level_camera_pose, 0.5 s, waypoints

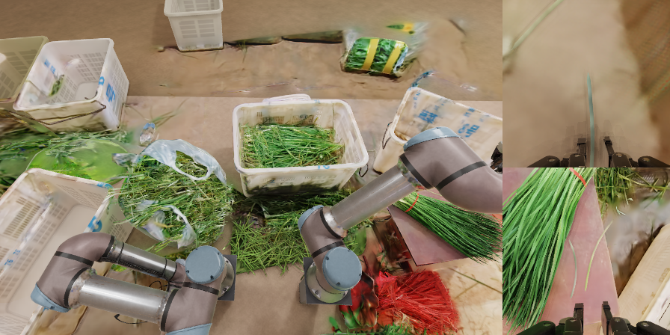R 948 888 542, 0 100 0, 3 0 100, 20. L -433 1409 101, 0 100 0, 45 0 90, 19. Camera 1438, -1 84 54, 100 1 0
R737722386500600500503500600020 L392852275500600500545500590019

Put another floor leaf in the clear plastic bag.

L392856275500600500544500590020
